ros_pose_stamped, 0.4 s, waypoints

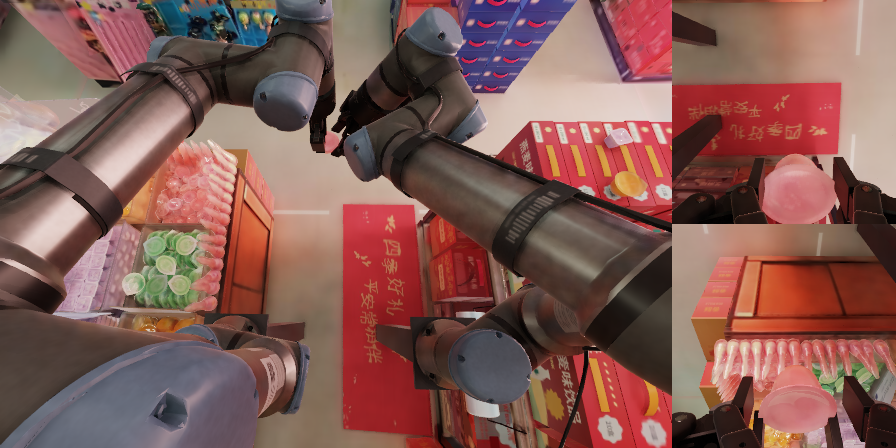R 469 10 446, -1 50 -87, -100 -1 1, 62. L 470 46 452, 0 0 -100, 100 0 0, 48. Camera 74 -6 1017, 32 2 -95, 2 -100 -2
right_pose: {position: {x: 0.4689, y: 0.0099, z: 0.4462}, orientation: {x: -0.686, y: 0.680, z: 0.186, w: 0.181}}
right_gripper: {position: 0.0616}
left_pose: {position: {x: 0.4698, y: 0.0460, z: 0.4523}, orientation: {x: -0.705, y: -0.709, z: 0.000, w: 0.001}}
left_gripper: {position: 0.0481}

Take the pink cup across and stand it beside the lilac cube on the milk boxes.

right_pose: {position: {x: 0.4686, y: 0.0100, z: 0.4463}, orientation: {x: -0.685, y: 0.680, z: 0.187, w: 0.180}}
right_gripper: {position: 0.0307}
left_pose: {position: {x: 0.4699, y: 0.0460, z: 0.4525}, orientation: {x: -0.706, y: -0.709, z: 0.000, w: 0.001}}
left_gripper: {position: 0.0302}
